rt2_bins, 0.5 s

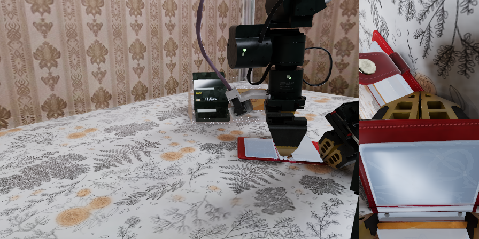R 241 38 25, -2 -2 -100, 57 -82 1, 85. L 157 26 13, 61 -18 -77, -74 22 -63, 0. Camera -8 536 228, 69 -65 -30, -69 -73 0

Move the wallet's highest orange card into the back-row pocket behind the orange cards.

0 127 129 128 128 128 128 33 128 128 128 128 128 128 255
